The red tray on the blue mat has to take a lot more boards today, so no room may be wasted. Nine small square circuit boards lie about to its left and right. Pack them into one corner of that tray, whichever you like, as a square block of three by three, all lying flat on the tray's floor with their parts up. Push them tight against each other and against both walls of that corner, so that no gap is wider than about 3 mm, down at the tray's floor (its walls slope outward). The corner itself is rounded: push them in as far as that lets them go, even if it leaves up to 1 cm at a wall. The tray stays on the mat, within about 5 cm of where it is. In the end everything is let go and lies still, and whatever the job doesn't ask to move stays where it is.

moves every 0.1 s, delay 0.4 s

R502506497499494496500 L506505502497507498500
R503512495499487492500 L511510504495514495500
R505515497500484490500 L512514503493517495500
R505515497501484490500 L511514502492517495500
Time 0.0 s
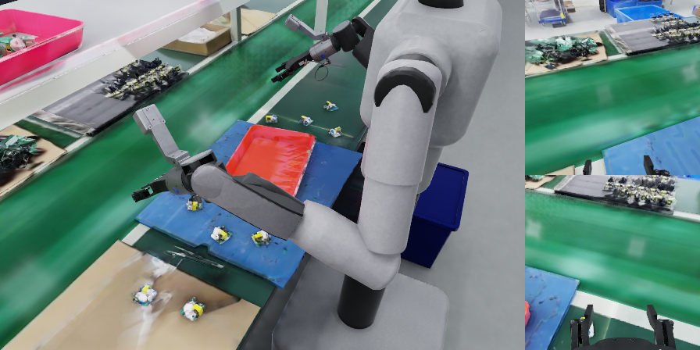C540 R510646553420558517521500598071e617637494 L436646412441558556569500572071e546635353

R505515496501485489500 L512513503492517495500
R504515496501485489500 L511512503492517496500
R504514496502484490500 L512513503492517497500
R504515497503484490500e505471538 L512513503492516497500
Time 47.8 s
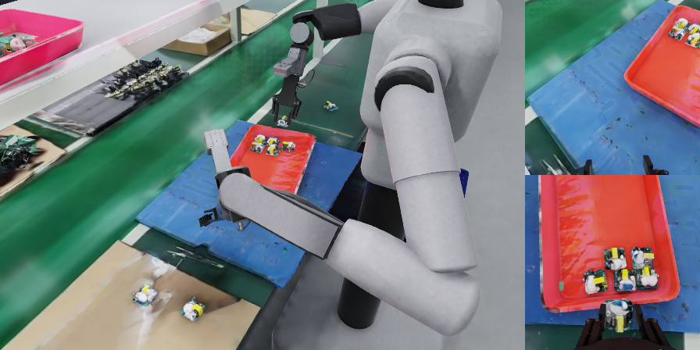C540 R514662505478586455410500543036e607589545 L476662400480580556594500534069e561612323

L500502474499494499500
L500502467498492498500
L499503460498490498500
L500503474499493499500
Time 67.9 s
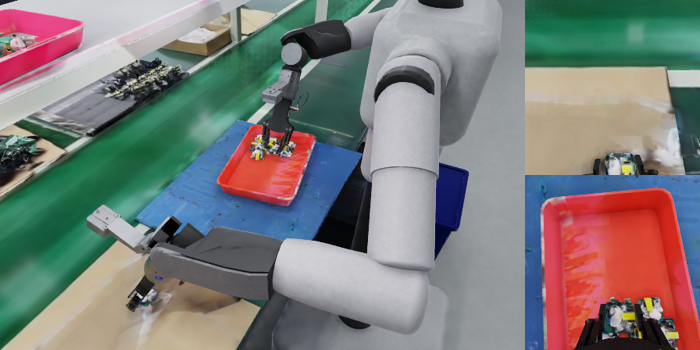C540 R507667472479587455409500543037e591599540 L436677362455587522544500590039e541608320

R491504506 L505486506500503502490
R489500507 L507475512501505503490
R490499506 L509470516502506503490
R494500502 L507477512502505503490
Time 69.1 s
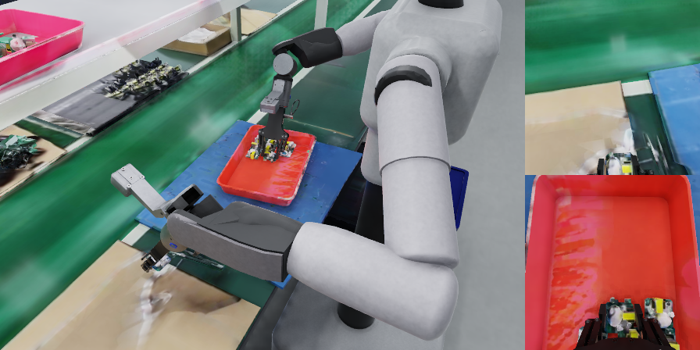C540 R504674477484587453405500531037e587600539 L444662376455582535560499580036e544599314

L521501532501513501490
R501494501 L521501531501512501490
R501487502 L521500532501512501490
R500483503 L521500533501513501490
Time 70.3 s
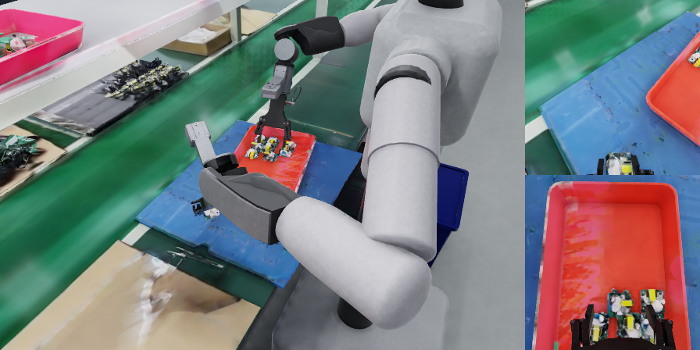C540 R506663480483586452405500533069e591596542 L469663414477580555592500539036e532592314

R512501534498510500500 L519496535499513500490
R512501534498509501500 L518496535499512500490
R513500535498509501500 L518496536499512500490
R513501536498510501500 L518496535499512500490
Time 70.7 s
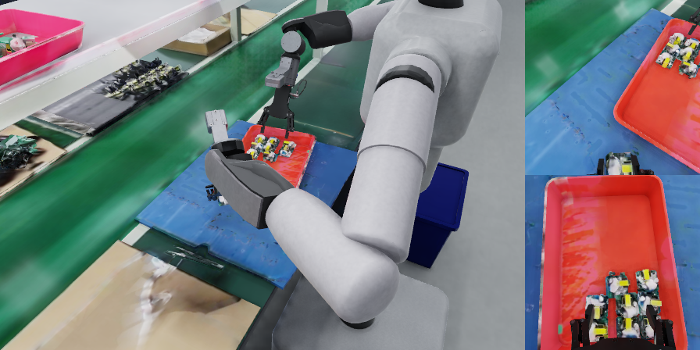C540 R509662490478585451409500541069e599593544 L478663426487582557597499523036e526597319

R512501536498510501500 L518497535499512501490
R513501536498510501500e526493499 L519497535499512501490
R513500536498510501500e524492498 L520497534499513500490
R513500536497511501500 L519498534498513500490
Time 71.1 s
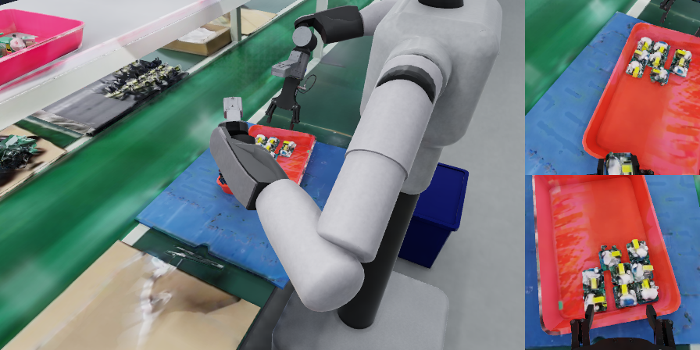C540 R513662503470582452415500552069e610589545 L486663439498583555600499506036e518604328

R513499536498511502500 L518498534498512501490
R513499536498511502500 L518497534499512501490
R513498534497512502500 L517498531499511501490
R511497530498512502500 L514498525498509501490
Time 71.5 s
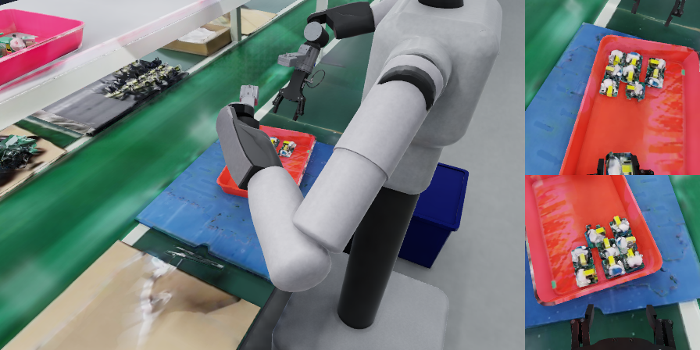C540 R518661517462580453423500563069e620585545 L494663451507585552599499489036e511609338

R510497525498510502500 L512498521499508501490
R507498516499506502500 L507498515500506501490
R506499514499505501500 L503499507
R505499512499505501500 L500499503
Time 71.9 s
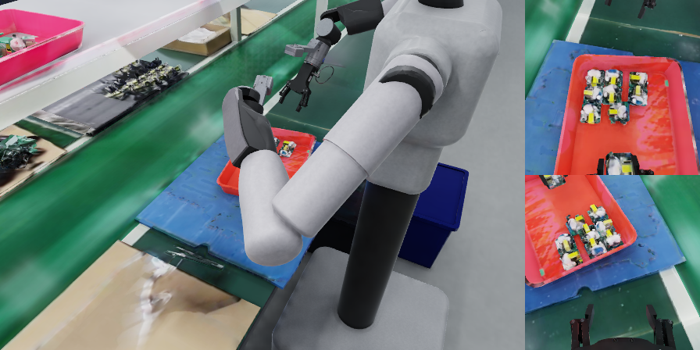C540 R522660529451576457434500575069e627579544 L501663462514586549597499474036e504611349

R505499512499505501500 Le495495501
R505500509499504501500 Le495494500
R504500508499503501500
R504500507499503500500
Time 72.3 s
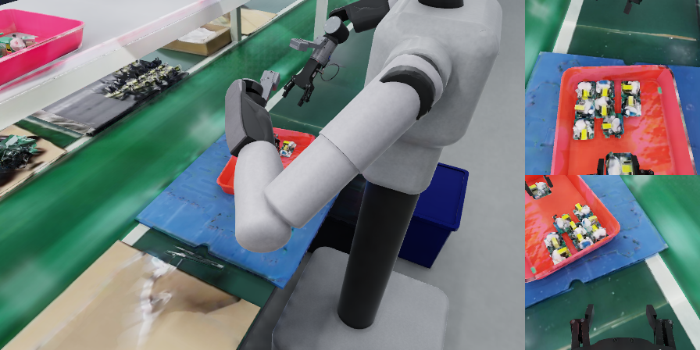C540 R524659534447574460440500580069e630576543 L503662466516586548595499469036e501611354

R503500507500503500500
R503500507500503501500
R503500504
R503501502
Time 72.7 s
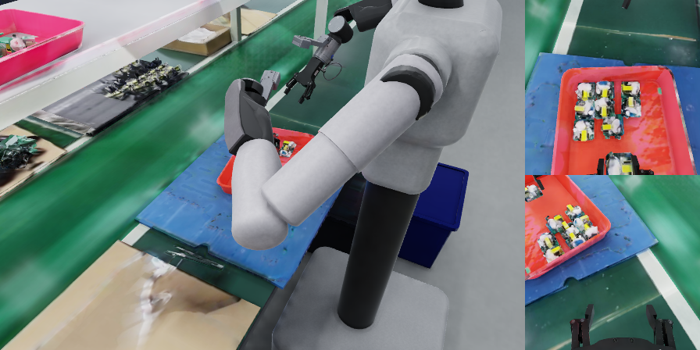C540 R525658538443573461444500583069e631574543 L503662466516586548595500469036e500610354

hold
hold
hold
hold
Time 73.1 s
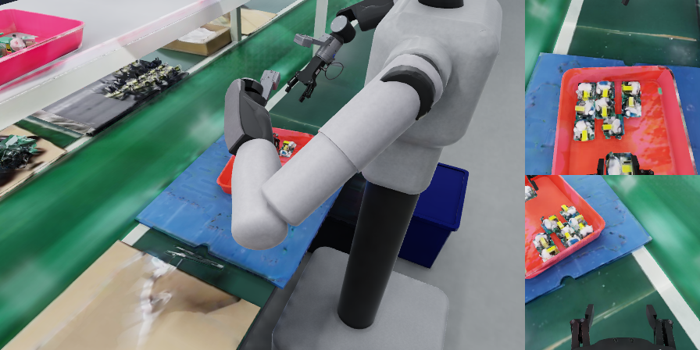C540 R525658540441572463446499584069e632573542 L503662466516586548595500469036e500611354

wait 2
L510501505501497500490
L521502511502495499490
L535503517503495498490
L537503518503494498490
L532505515502495498490
L525508512501497498490
L514517506499499499490
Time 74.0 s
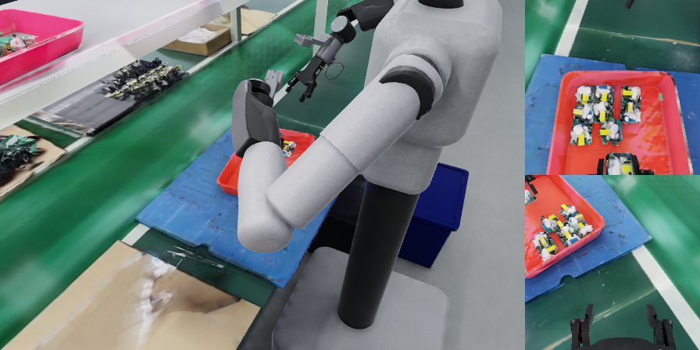C540 R526658540441572463447500585069e632573542 L506663469512586550597501474036e503614356

L507524502497500500490
L502522500497499501490
L503517500497500500490
L498509503e493496505
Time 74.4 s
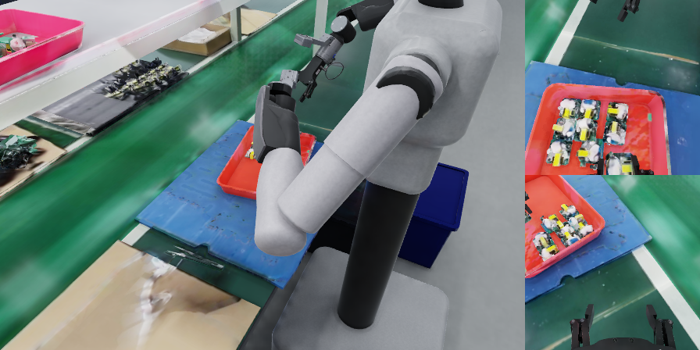C540 R526658540441572463447500585069e632573542 L517666474511585552598500480036e509622360

L491503507
L488499507
L491500506
L499501505501507500490
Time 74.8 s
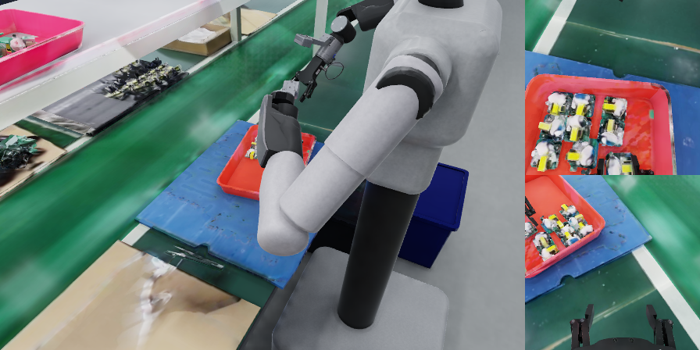C540 R526658540441572463447500585069e632573542 L518674475511587549598499481036e509623362

L504501504500514500490
L500502500499509501507e480480504
L496501500500503502500e489488501
L498501499500501501514
